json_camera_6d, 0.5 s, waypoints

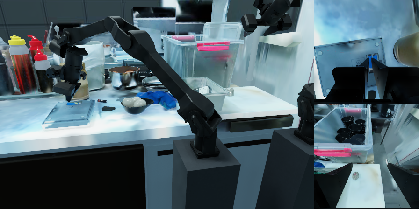R 404 -288 840, -12 31 94, 98 -9 15, 86. L -341 -24 799, -29 86 43, -2 -45 89, 6. Camera 335, -1 -93 -38
{"right": {"position": [0.404, -0.288, 0.840], "rotation": [-0.131, -0.945, 0.300, 0.985, -0.089, 0.150], "gripper": 0.086}, "left": {"position": [-0.341, -0.024, 0.799], "rotation": [-0.956, -0.253, -0.150, -0.021, -0.451, 0.892], "gripper": 0.006}}

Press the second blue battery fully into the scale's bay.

{"right": {"position": [0.404, -0.288, 0.840], "rotation": [-0.132, -0.945, 0.299, 0.985, -0.090, 0.150], "gripper": 0.086}, "left": {"position": [-0.341, -0.012, 0.806], "rotation": [-0.959, -0.257, -0.115, 0.014, -0.451, 0.892], "gripper": 0.000}}
